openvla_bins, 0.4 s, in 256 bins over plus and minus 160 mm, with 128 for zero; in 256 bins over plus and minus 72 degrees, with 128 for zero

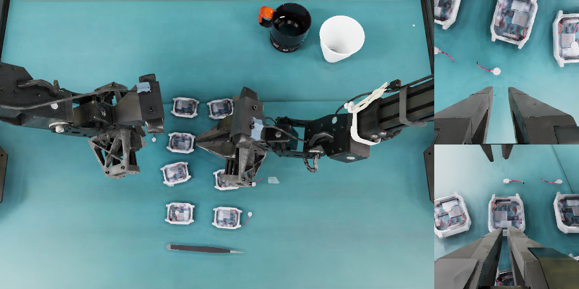R -26 -4 783, -88 1 47, 14 -95 28, 0. L -135 -10 783, 39 18 90, 19 94 -27, 12. Camera 783, -1 -28 -96

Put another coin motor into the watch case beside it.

127 127 128 128 128 128 0 128 129 128 128 128 128 42
